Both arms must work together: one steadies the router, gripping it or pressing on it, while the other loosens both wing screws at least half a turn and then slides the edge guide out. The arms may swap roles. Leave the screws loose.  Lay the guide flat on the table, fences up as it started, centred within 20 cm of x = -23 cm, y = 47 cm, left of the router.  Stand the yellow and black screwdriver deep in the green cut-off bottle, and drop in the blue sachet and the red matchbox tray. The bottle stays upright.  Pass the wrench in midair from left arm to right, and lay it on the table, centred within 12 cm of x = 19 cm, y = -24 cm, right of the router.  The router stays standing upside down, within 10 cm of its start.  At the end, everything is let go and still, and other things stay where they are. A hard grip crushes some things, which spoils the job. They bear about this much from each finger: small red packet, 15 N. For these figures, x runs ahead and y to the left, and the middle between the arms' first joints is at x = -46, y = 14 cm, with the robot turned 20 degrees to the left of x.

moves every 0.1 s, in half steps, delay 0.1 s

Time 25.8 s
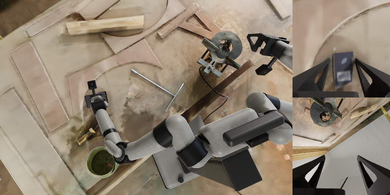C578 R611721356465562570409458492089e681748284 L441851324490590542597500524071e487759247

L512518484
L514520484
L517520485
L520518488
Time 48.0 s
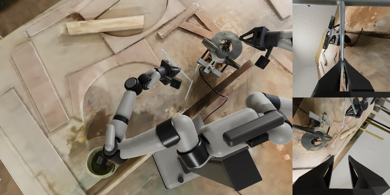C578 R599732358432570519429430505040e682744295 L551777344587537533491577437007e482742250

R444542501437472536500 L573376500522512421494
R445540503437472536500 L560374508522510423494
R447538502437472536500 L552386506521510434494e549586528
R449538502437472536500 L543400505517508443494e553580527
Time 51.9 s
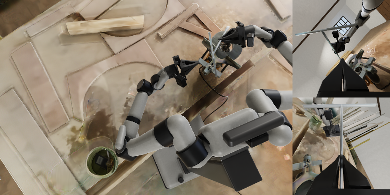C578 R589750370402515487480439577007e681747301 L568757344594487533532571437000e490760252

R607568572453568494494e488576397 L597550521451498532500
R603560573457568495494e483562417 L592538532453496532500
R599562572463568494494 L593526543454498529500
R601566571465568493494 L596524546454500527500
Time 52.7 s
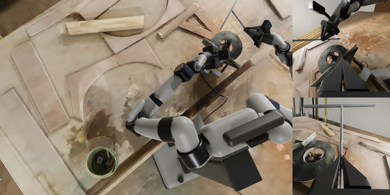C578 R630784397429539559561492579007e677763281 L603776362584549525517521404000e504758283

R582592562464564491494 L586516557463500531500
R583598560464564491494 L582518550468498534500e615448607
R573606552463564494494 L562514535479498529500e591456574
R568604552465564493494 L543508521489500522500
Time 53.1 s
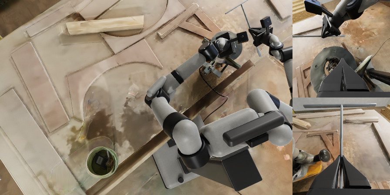C578 R646806408463561570590503544007e673767290 L617781373569571514518502402000e521751302

R564604551467562493494 L519506507495500512500
R559608548467562493494 L503506503
R549608542467560495494e405534593 L498504499
R540606539470558496494e387524602 L498506499
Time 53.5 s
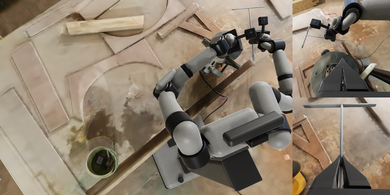C578 R658831415496579561600504501007e662771306 L620781374567573513517501402000e527747307

R525594530476546496494 L498506499
R508582523481534499494 L498506499
R505550517491518498494 L498504499
R502528514499508498494e459490532
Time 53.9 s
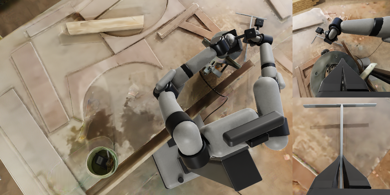C578 R662850418512588547597500475007e646771321 L620781374566574512517501402000e527747307

R503508510e476502511
R499504502
R499504496
R505502496
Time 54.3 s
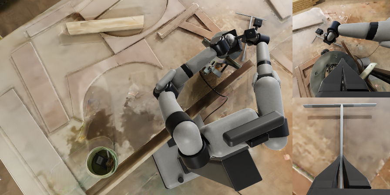C578 R662851419513587548597500475007e642771324 L620781373566574512517501402000e527747307

R506500498
R505502496
R505502496
R503502497
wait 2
R502500499500498500521 L501520504
R502500499500498500521 L502538506500496500500
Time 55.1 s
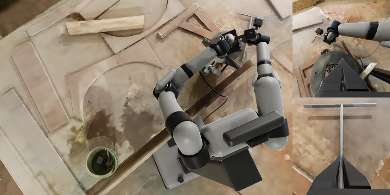C578 R662851419512587548597501475009e643771323 L619783374565575512518501402000e527748307

R499478488499500498518 L503536503
R495456476 L506522500
R487430452510490506474e514568401 L493520504500498500500
R477420425517480510474e515576369 L480534502497496503500
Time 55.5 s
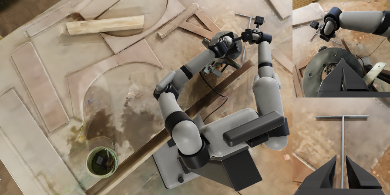C578 R660839418510585553597502478014e646776313 L619788374565575512519500402000e527749306

R462424403534462519486 L473544499493494506500
R447442390543448527500 L465556500490492509500
R461456382547444526500 L460564499491490511500
R471452388548446524500 L453572496489490511500
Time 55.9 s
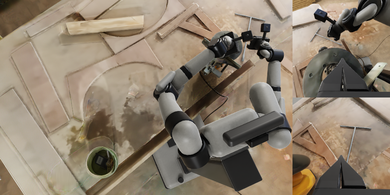C578 R654821401479562575597519512000e654784283 L619788374565575512518500402000e527749306

R457456390549444528500 L451576497487488512500
R459460391549444528500 L449580496487488512500
R454462394549444528500e469500413 L449578496487488512500
R452460401550448530500e451514443 L449578496487488514500
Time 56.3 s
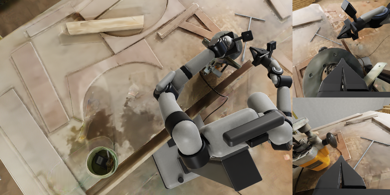C578 R643810380437525573578523559000e657781259 L619788374565575512518500402000e527749306

R442464412550450530500 L449578496487488512500
R427464419550450530500 L449578496487488512500
R423466434543456527500e458526507 L449578496487488512500
R430468451537464523500e459526516 L449578496487488512500
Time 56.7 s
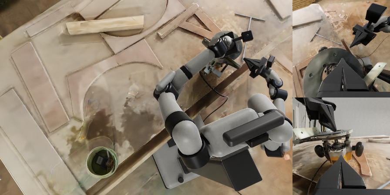C578 R630803363413490549548510587000e650784255 L619788374565575512518500402000e527749306

R443472474530476517500 L449578496487488512500
R458482485518484512500 L449578496487488514500
R484490494508494508500 L449578496487488512500
R496496499504498505500 L449578496487488512500
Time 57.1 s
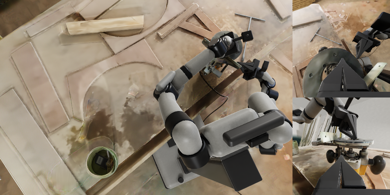C578 R621799359409478534535500594000e646787257 L619788374566575512518500402000e527749306

L449578496487488512500
L449578496487488512500
L449578496487488514500
L449578496487488512500
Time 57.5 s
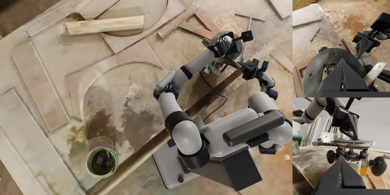C578 R621799359409477534535500594000e646787257 L619788374566575512518500402000e527749306

L449578496487488512500
L449578496487488514500
L449578496487488512500
L449578496487488512500
R487498504 L449578496487488514500
R474498509500502500500 L449578496487488514500
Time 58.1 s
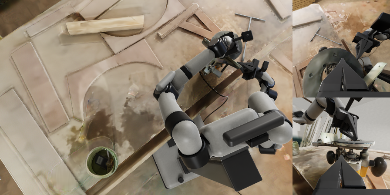C578 R621799359409476534535500594000e645787257 L619788374566575512518500402000e527749306

R470498512 L449578496487488512500
R473498514 L449578496487488512500
R480498512 L449578496487488514500
R484498509 L449578496487488512500
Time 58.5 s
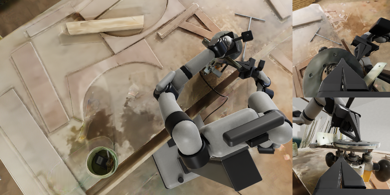C578 R616798361410475535536500593000e644788258 L619788374566575512518500402000e527749306

R488500508 L449578496487488512500
R490500507 L449578496487488512500
R491500507 L449578496487488514500
R490498509 L449578496487488514500
